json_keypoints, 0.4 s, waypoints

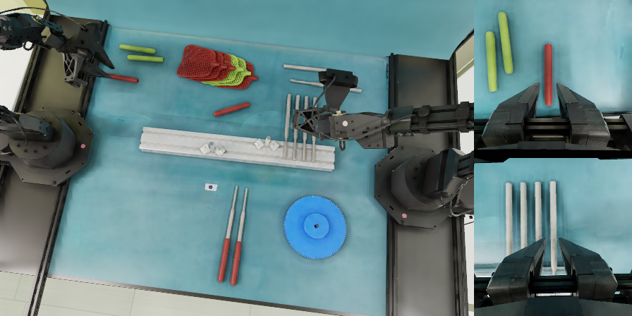R 132 -204 53, 42 3 -91, -2 -100 -4, 18. L 221 359 43, 3 -56 -83, -99 8 -8, 20. Camera -239 -27 897, 29 2 -96, 11 -99 1
{"right": {"points": [82.4, -207.9, 161.7, 132.7, -184.9, 53.5, 132.0, -223.1, 51.9]}, "left": {"points": [217.4, 426.6, 142.3, 201.0, 360.8, 41.2, 240.6, 357.9, 44.6]}}

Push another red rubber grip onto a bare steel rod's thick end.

{"right": {"points": [82.8, -201.6, 142.0, 131.0, -185.4, 31.7, 130.5, -223.4, 32.4]}, "left": {"points": [230.2, 431.3, 116.0, 204.9, 364.3, 17.7, 243.8, 361.5, 17.3]}}
